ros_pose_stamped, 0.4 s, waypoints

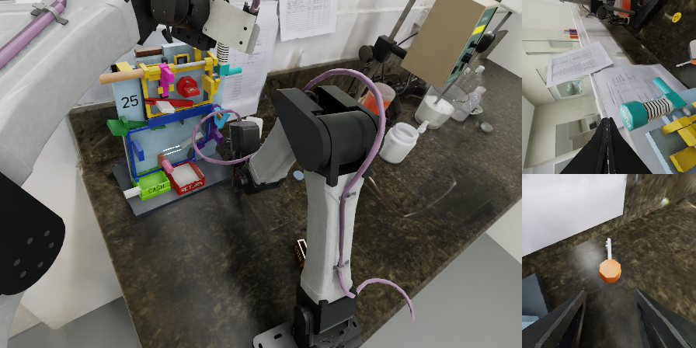R 470 -299 36, 78 -39 -49, -44 -90 1, 52. L 464 -199 386, 56 -75 -35, -21 28 -94, 0. Camera -34 6 597, 54 -41 -74, -41 -89 20
right_pose: {position: {x: 0.4696, y: -0.2988, z: 0.0361}, orientation: {x: 0.841, y: -0.194, z: 0.490, w: 0.118}}
right_gripper: {position: 0.0516}
left_pose: {position: {x: 0.4644, y: -0.1988, z: 0.3857}, orientation: {x: -0.262, y: 0.778, z: -0.542, w: 0.178}}
left_gripper: {position: 0.0000}

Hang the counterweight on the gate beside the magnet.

right_pose: {position: {x: 0.5074, y: -0.3182, z: 0.0116}, orientation: {x: 0.842, y: -0.184, z: 0.495, w: 0.111}}
right_gripper: {position: 0.0523}
left_pose: {position: {x: 0.4656, y: -0.1985, z: 0.3836}, orientation: {x: -0.263, y: 0.779, z: -0.541, w: 0.178}}
